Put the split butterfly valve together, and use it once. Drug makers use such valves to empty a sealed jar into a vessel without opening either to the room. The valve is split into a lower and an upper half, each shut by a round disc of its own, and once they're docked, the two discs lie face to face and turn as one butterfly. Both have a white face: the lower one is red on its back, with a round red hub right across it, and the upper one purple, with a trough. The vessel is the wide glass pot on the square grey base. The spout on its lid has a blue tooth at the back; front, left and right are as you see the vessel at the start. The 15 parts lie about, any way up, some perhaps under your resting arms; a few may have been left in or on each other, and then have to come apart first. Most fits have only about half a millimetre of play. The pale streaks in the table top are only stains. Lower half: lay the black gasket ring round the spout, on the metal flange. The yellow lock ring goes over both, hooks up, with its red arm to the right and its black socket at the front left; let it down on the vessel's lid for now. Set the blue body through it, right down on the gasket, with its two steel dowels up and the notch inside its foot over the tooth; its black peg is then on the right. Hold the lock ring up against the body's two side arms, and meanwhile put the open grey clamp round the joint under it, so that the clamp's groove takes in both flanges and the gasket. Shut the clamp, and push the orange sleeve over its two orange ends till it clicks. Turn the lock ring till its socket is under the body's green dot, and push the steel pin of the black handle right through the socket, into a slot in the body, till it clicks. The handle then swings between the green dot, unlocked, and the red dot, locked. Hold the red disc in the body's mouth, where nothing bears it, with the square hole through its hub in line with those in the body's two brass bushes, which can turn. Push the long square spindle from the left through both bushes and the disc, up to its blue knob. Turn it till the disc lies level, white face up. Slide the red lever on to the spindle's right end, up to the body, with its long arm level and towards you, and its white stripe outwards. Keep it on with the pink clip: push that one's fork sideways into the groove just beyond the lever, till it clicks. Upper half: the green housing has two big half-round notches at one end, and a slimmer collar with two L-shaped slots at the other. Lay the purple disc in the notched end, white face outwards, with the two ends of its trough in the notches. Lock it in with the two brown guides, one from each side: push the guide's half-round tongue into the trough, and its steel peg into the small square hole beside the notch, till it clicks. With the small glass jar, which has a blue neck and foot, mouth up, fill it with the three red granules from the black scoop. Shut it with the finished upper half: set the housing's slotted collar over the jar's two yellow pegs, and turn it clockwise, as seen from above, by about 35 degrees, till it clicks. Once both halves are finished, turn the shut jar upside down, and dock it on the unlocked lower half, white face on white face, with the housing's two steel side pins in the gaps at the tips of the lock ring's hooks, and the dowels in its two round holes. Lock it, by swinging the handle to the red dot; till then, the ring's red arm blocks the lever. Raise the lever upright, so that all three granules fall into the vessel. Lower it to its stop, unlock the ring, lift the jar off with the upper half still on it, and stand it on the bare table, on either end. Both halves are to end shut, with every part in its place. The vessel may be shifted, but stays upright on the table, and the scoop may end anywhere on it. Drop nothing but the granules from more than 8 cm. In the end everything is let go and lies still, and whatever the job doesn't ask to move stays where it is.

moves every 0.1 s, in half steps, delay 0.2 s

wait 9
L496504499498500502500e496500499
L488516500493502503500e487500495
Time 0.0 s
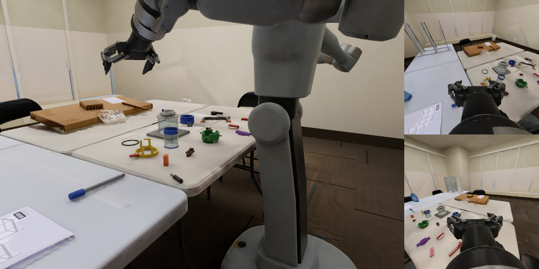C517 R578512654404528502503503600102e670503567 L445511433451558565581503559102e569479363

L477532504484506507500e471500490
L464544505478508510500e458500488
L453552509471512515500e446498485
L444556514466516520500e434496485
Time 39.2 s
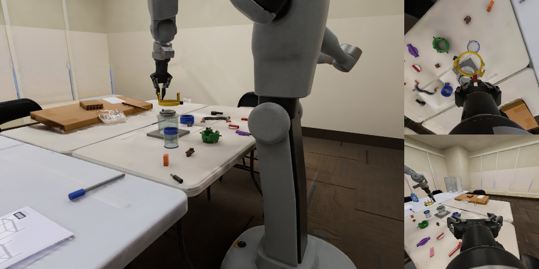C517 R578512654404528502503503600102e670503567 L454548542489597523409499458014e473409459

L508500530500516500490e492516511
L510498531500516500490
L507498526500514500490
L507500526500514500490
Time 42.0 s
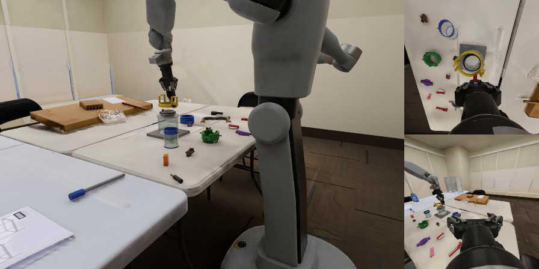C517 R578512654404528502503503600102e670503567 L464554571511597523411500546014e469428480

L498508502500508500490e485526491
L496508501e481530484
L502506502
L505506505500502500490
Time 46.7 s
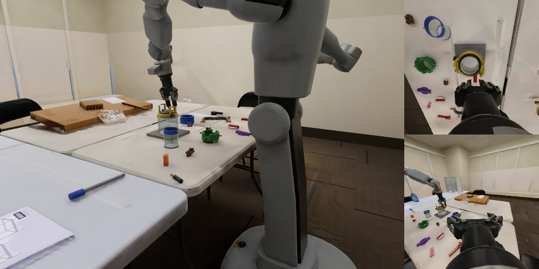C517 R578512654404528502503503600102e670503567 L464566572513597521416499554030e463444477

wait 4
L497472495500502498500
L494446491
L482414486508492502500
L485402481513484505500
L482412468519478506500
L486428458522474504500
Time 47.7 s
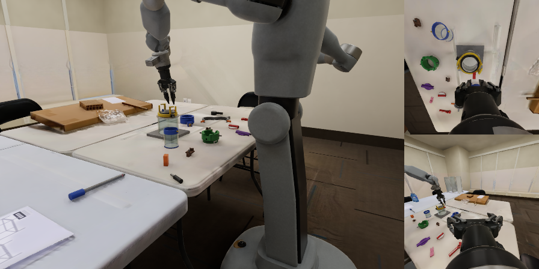C517 R578512654404528502503503600102e670503567 L462553570511596525414497550030e462438470

L490462457514480503500e500462425
L499482471510490502500e511460463
L493494474507492503500
L485496471506490501500
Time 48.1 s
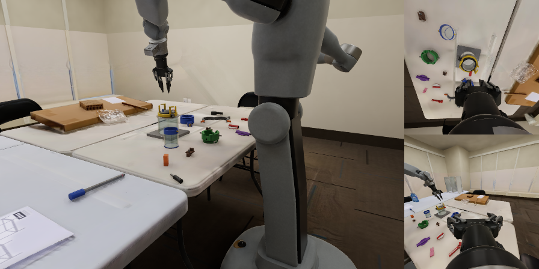C517 R578512654404528502503503600102e670503567 L457541564503592539407489535030e460431451

L487494473506490501500e506482471
L487492475508490502500e509476473
L492494480504494501500
L492500480502494500500
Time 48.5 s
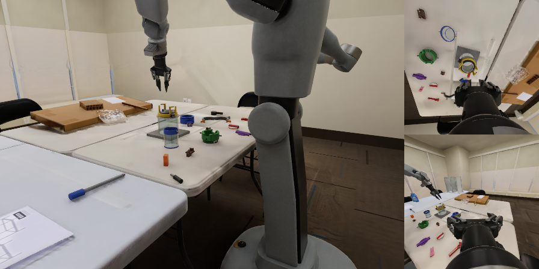C517 R578512654404528502503503600102e670503567 L455539559499590544405485527030e461427445

L486500479506494501500
L483500472506492501500
L485500473506492501500e507486473
L489498475506492499500e509484475
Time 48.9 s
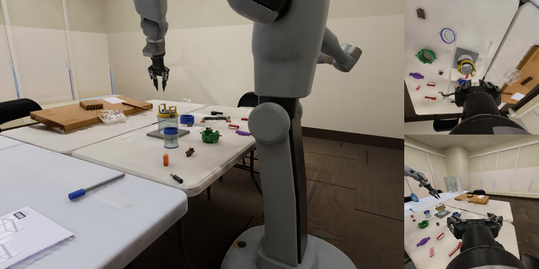C517 R578512654404528502503503600102e670503567 L452538555496588547404484522030e462426439

L483502472506490501500
L483502472506490501500
L492502480504494501500
L489500482504494501500
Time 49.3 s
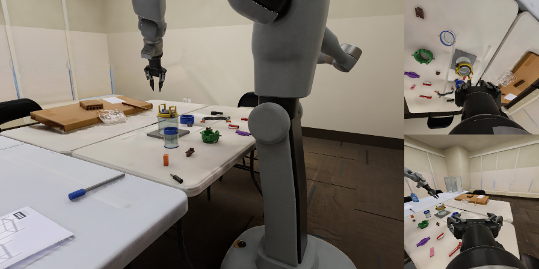C517 R578512654404528502503503600102e670503567 L448538550492586550403482514030e463425433

L488502477506494499500
L485504473506492499500
L485506473506492501500
L486502477506492501500
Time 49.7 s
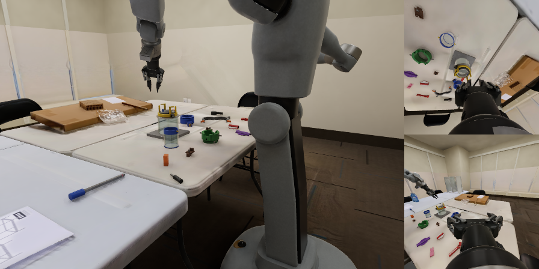C517 R578512654404528502503503600102e670503567 L446538546489584553402482509030e463427427

L485504475504492499500
L485502475506492499500
L483504474506492501500
L493504482
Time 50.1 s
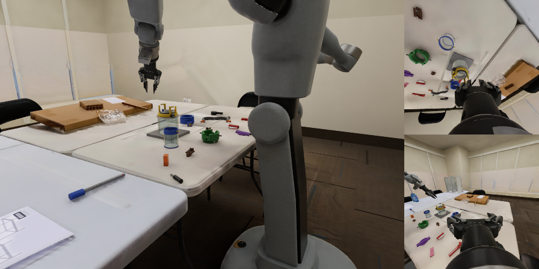C517 R578512654404528502503503600102e670503567 L443538541486582556402481502030e464429421

L493502484504496501500
L485502481506494501500
L483508472504492499500
L485506475504492501500
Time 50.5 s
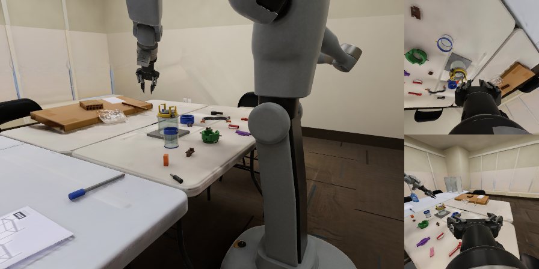C517 R578512654404528502503503600102e670503567 L440539538483580558402480498030e465431415

L485506475506492501500
L487506475506494499500
L485506475504494499500
L485504475506492501500
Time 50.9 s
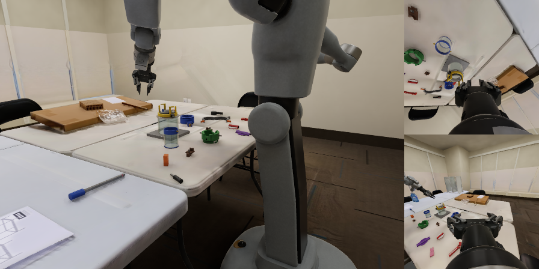C517 R578512654404528502503503600102e670503567 L437540533479577560402480492030e467433409

L491504484504494501500
L493506482502496498500
L487504481504494499500
L485508475506492499500
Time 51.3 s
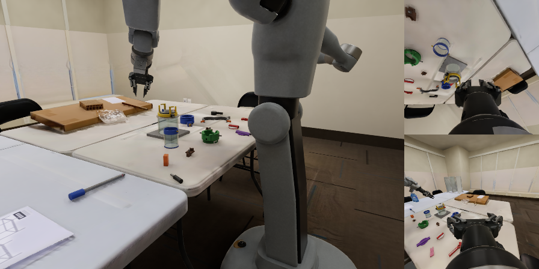C517 R578512654404528502503503600102e670503567 L434540529476576561403480487030e468436404

L487508475506492501500
L487508473504492501500
L487508475504494499500
L485506475506494499500
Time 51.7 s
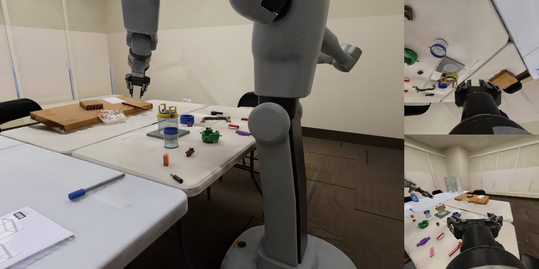C517 R578512654404528502503503600102e670503567 L431541524473573563404481481030e470439399

L483506474506492501500
L489506482504494501500
L491506484504496499500
L488506479504494499500
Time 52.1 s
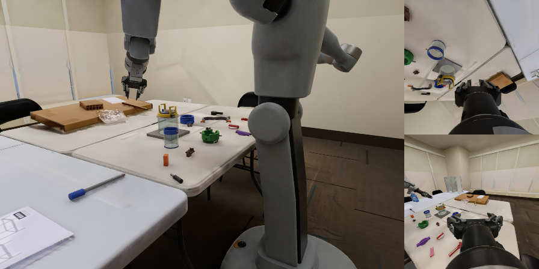C517 R578512654404528502503503600102e670503567 L427542519470571564405481475030e473442394

L483508472504492499500
L483506474506492501500
L483506474506492501500
L485508475504492499500
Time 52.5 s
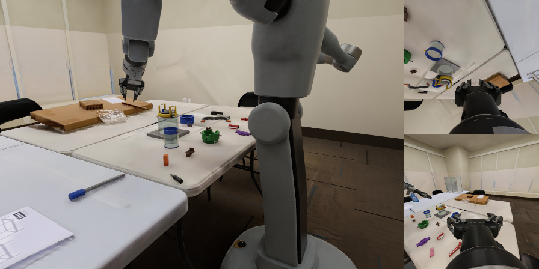C517 R578512654404528502503503600102e670503567 L425543515467569565406483471030e475444390

L483508474504492499500
L481508474506490499500
L487506481504494501500
L490508480504494501500
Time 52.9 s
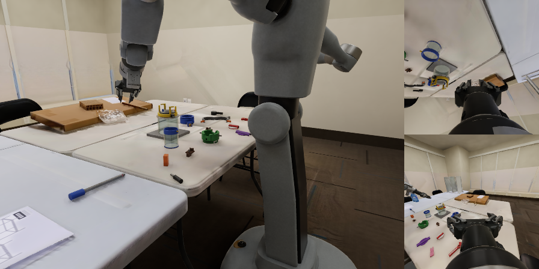C517 R578512654404528502503503600102e670503567 L422544511463566566408484465030e478447386

L486506477504492499500
L485510471504492499500
L483508472506492499500
L483508472506490499500
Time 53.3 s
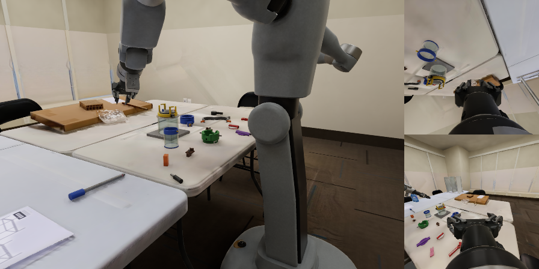C517 R578512654404528502503503600102e670503567 L419544507460564566410485460030e480450383

L485508473506490499500
L485510473506492499500
L485510475504492499500
L485508475504492499500
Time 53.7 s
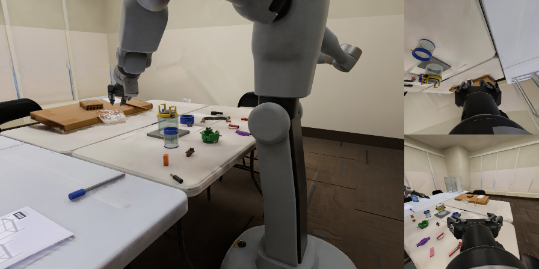C517 R578512654404528502503503600102e670503567 L416545502456561566412487453030e484453379

L485506473506490499500
L483510470506490499500
L485510473506490499500
L483508472504490499500
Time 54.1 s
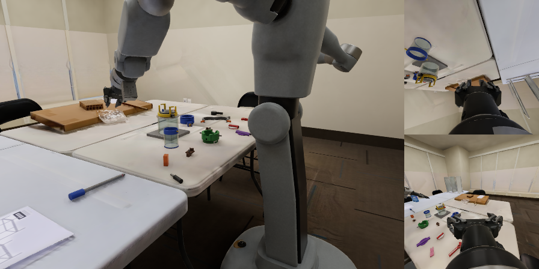C517 R578512654404528502503503600102e670503567 L412546497452558566415490448030e487455377

L485508473504492499500
L487506475506492499500
L490508478504494499500
L491508482502494498500
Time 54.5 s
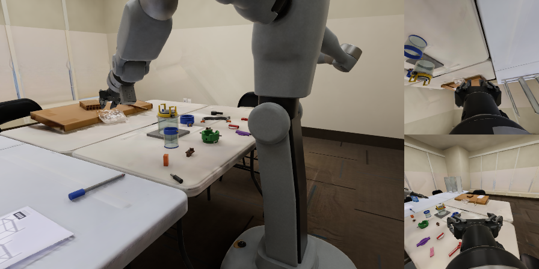C517 R578512654404528502503503600102e670503567 L409546493448555565419492442030e489458375

L489504484504494499500
L491504482504494499500
L493506482502494498500
L494506487502494498500
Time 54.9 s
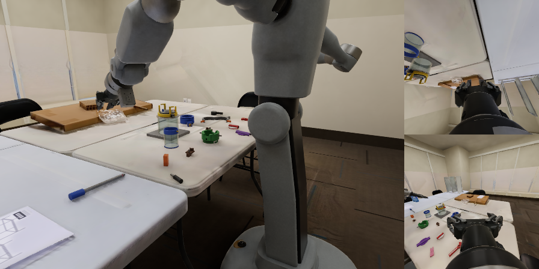C517 R578512654404528502503503600102e670503567 L407546489446554565421495439030e491459373

L492504486504496499500
L494506487502496498500
L494506487502496498500
L496504489502496500500
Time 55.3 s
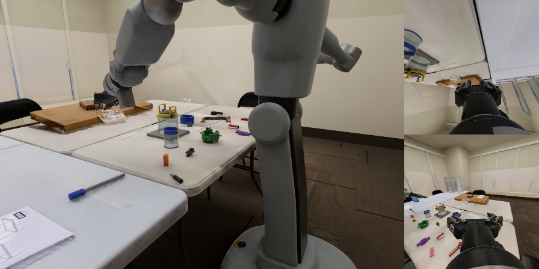C517 R578512654404528502503503600102e670503567 L405546487444552564423497436030e492460372

L496506489
L498506489502496498500
L496504489
L496506489502496498500
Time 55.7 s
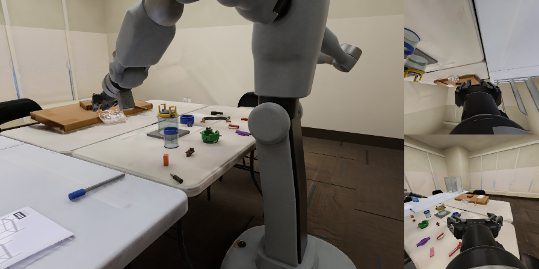C517 R578512654404528502503503600102e670503567 L404546486442552564425498434030e493460372

L494504489
L496506489502496500500
L494504489
L498506489502496498500
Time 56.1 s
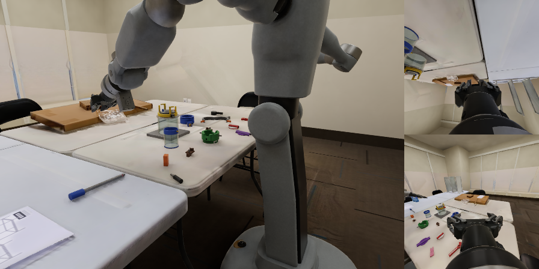C517 R578512654404528502503503600102e670503567 L403546484441551563427499432030e494461371

L498504491
L499504496
L500504498
L501504496
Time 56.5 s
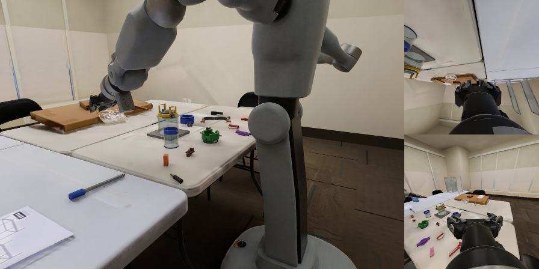C517 R578512654404528502503503600102e670503567 L403547483440550563428500431030e494461371

L501504496
L500504498
L502504498
L502504498
L500504498
L500504498
L502504498
L501504496
L501504496
L502504498
L502504498
L500504498
L500504498
L502504498
L502504498
L502504498
L502504498
L502504498
L500504498
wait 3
